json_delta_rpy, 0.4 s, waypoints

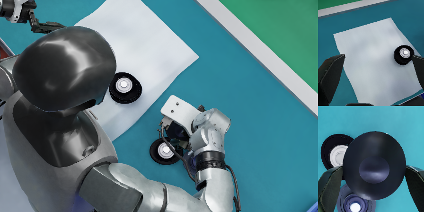R 233 -59 58, -12 39 -91, 96 28 -1, 68. L 153 279 237, 75 -32 -58, -36 -93 5, 82. Camera -51 -319 1230, 22 27 -94, 78 -63 0

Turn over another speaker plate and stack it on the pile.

{"right": {"position": {"x": -0.1, "y": 2.6, "z": 2.5}, "rotation": {"roll": 0.6, "pitch": 0.2, "yaw": -0.2}, "grip": 0.61}, "left": {"position": {"x": -0.1, "y": 0.1, "z": 0.1}}}
